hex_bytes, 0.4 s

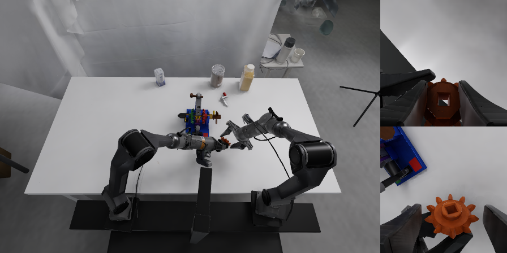R 191 843 444, -55 83 9, 67 50 -55, 65. L 166 857 424, 82 54 19, -55 65 53, 29. Camera 927, 1 85 52, 100 -2 0

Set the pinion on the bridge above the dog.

9E66F97607CC88C58E61A7857F47DB7A07CF679FFF
